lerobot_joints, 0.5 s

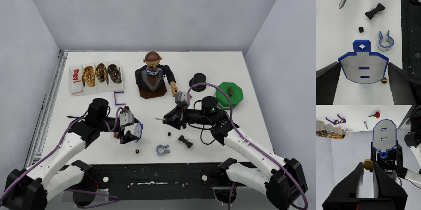R joints 33 58 35 6 -44 -11, 202 -42 204, 21 95 -22, -98 22 2, 17. L joints -27 55 33 -11 52 28, 175 77 156, 9 -93 -34, -100 -9 -1, 73. Camera -170 17 962, 50 -3 -87, -2 -100 3
{"right_j1.pos": 32.6, "right_j2.pos": 58.0, "right_j3.pos": 35.5, "right_j4.pos": 5.7, "right_j5.pos": -43.6, "right_j6.pos": -10.6, "right_grip.pos": 18, "left_j1.pos": -27.5, "left_j2.pos": 55.0, "left_j3.pos": 32.5, "left_j4.pos": -10.9, "left_j5.pos": 52.2, "left_j6.pos": 28.4, "left_grip.pos": 80}

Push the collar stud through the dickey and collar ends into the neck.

{"right_j1.pos": 38.1, "right_j2.pos": 60.2, "right_j3.pos": 33.6, "right_j4.pos": 15.9, "right_j5.pos": -50.5, "right_j6.pos": -8.2, "right_grip.pos": 0, "left_j1.pos": -23.4, "left_j2.pos": 48.0, "left_j3.pos": 22.4, "left_j4.pos": 9.2, "left_j5.pos": 63.0, "left_j6.pos": 15.3, "left_grip.pos": 36}
